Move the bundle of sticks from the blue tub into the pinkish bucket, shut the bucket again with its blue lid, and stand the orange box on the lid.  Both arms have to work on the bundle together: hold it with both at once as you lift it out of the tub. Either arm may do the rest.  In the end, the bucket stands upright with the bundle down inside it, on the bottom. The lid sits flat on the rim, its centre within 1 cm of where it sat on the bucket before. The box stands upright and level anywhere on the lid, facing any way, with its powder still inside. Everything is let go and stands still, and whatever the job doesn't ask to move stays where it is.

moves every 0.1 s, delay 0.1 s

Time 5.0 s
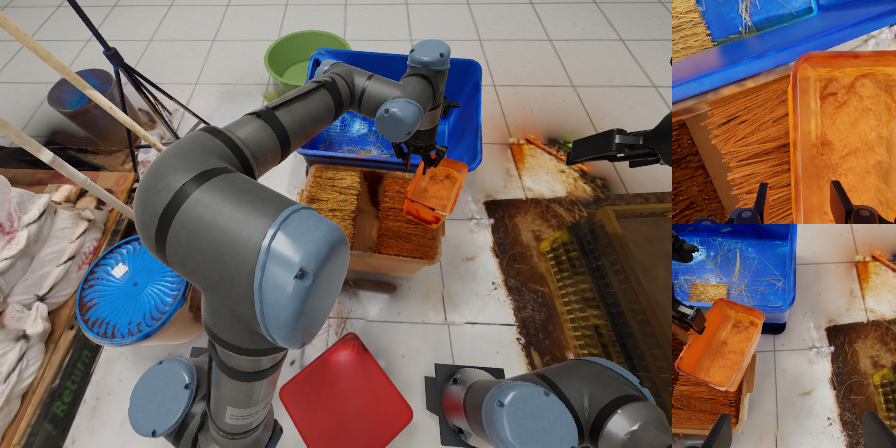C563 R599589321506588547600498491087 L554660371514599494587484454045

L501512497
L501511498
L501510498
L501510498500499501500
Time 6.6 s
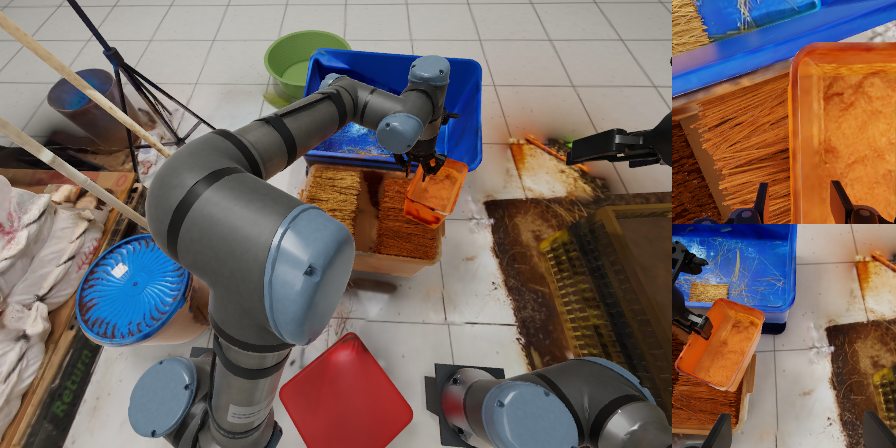C563 R599589321506588547600498491087 L555666370514599494588485455045

L500506499
L500505499
L500504498
L500503498
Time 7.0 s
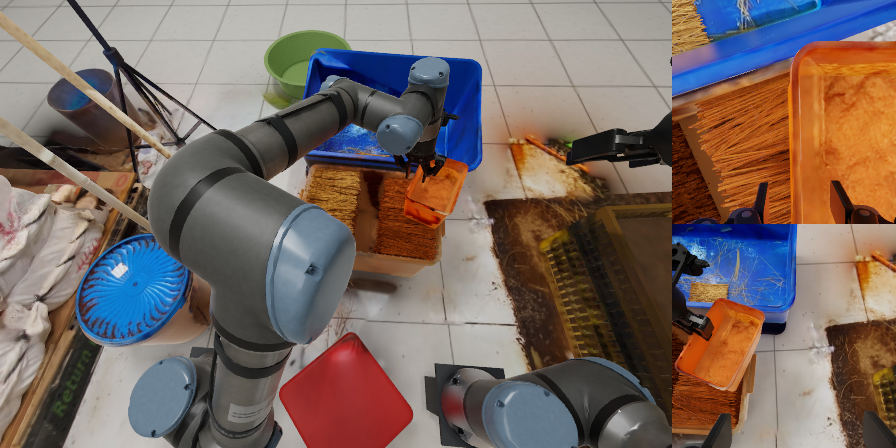C563 R599589321506588547600498491087 L555667370514599494588485455045

L500503498
L500502499
L500502499
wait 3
L500500500500500500460
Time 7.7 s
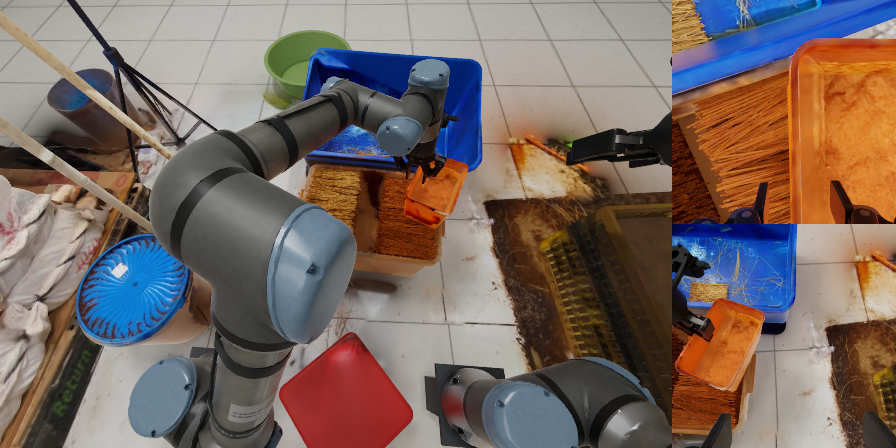C563 R599589321506588547600498491087 L555668370514599494588485455045

L500500500500500500460
L500500500500500500460
hold
L500500500500500500470
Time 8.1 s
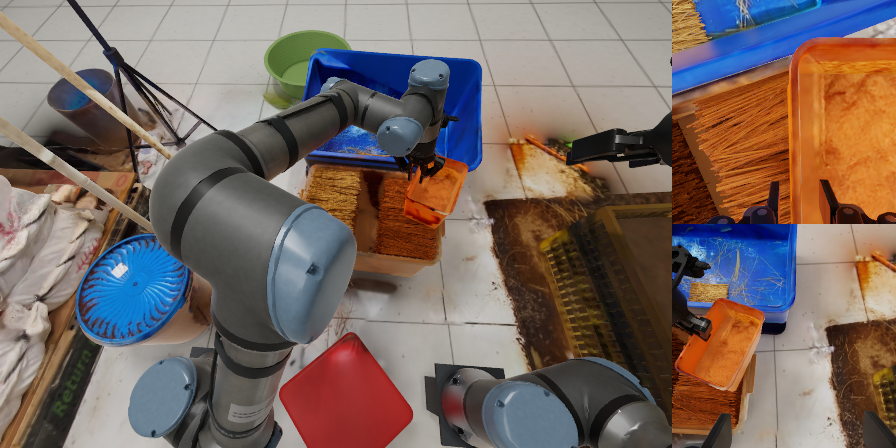C563 R599589321506588547600498491087 L555668370514599494588485455015

L500500500500500500486
L500500500500500500495
L500500500500500500495
hold
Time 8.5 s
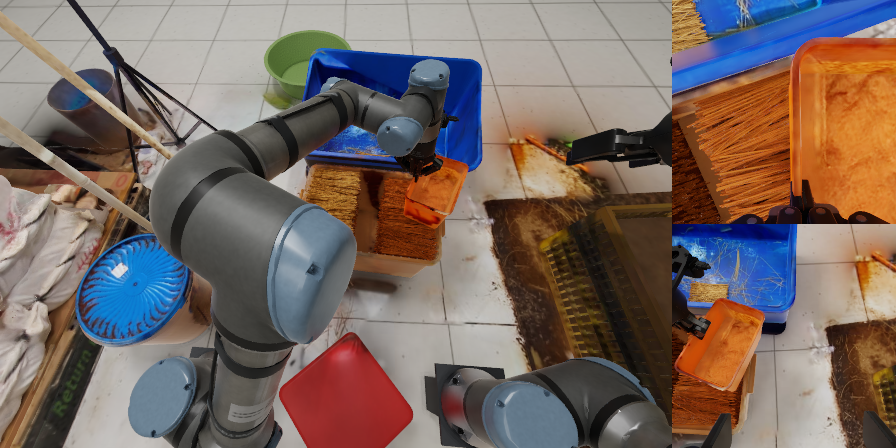C563 R599589321506588547600498491087 L555668370513599494588485455003

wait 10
L498496500
L497492499
L494480498502500499498
L490467496503500499498
L487457496505500499498
L485450495506500499498
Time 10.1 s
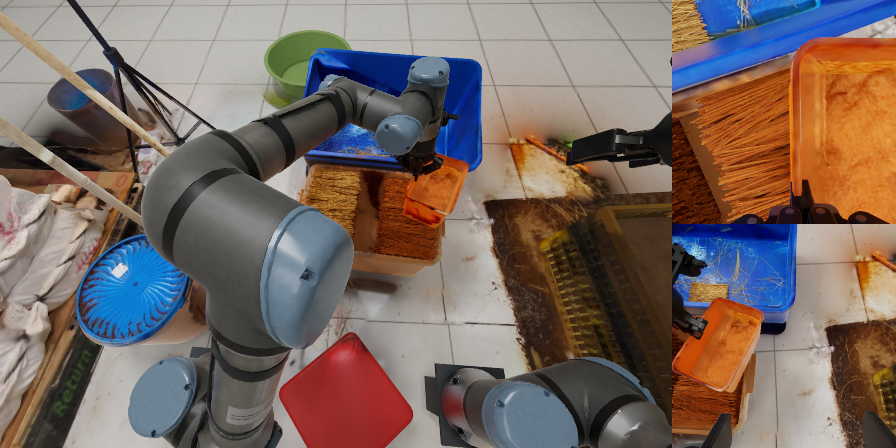C563 R599589321506588547600498491087 L554664369514599495588485454003

L484448495506500500498
L483446495506499500498
L487458496505499500498
L490470498503499500498
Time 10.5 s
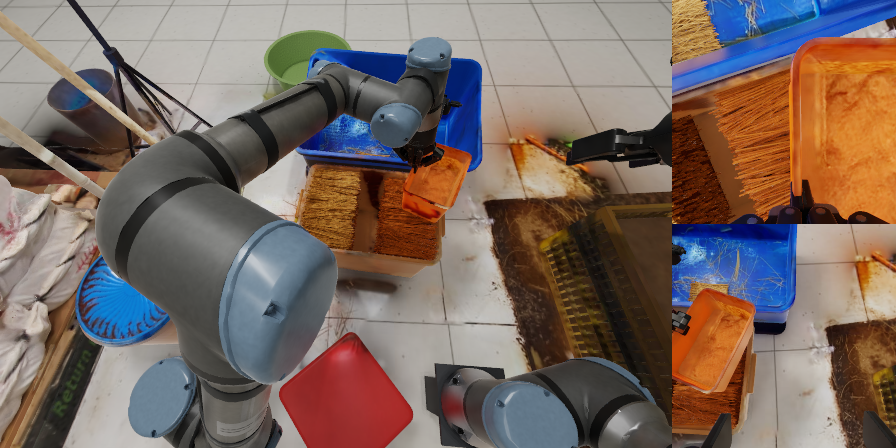C563 R599589321506588547600498491087 L550652368514599500588487454003

L494482499
L496490500
L498494500
L498496501
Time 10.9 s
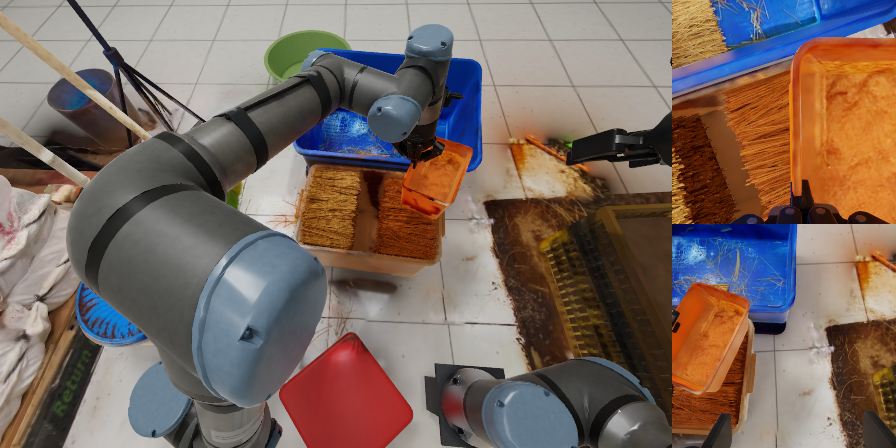C563 R599589321506588547600498491087 L549648367514599501588488454003

L499497501
L499498501
hold
hold
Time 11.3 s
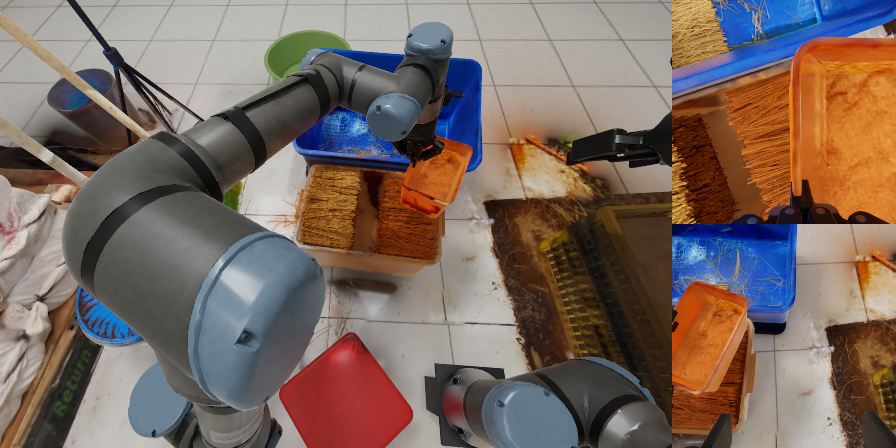C563 R599589321506588547600498491087 L549647367514599501588488454003

hold
L493500503
L472500512
L439500523501501501498
L399501532
L360501537
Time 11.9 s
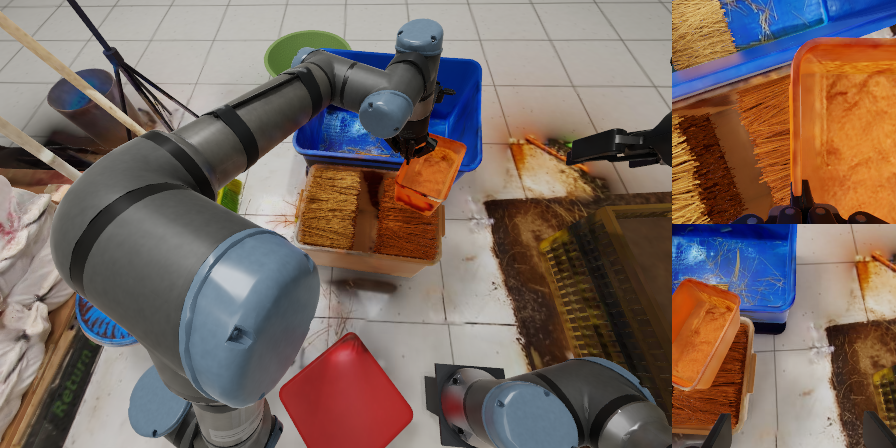C563 R599589321506588547600498491087 L540647371514599501588488454003

L380501529
L356502523500501501498
L393503513
L366505506
